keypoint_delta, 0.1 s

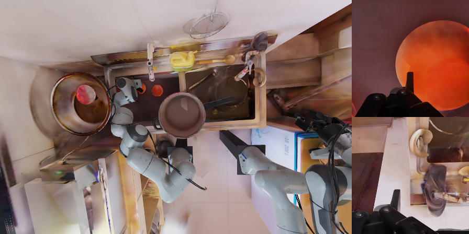R 529 643 -61, -4 88 47, -100 -2 -4, 88. L -445 1246 116, -1 100 0, -83 -1 56, 70. Camera 1314, -8 99 -12, 100 8 0

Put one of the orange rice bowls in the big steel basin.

L500498500532501478467500522
